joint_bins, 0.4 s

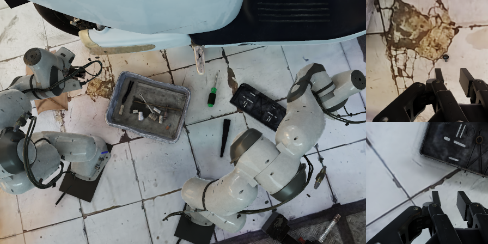R joints -14 22 -13 -108 16 123 -42, 554 -542 144, -1 18 -98, -8 98 18, 30. L joints 15 -23 17 -169 4 152 -3, 306 464 124, 12 -3 -99, -50 86 -8, 31. Camera 118 -171 1338, 13 8 -99, 35 -94 -3

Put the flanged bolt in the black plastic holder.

129 128 127 128 128 128 128 89 124 154 128 137 123 135 121 90
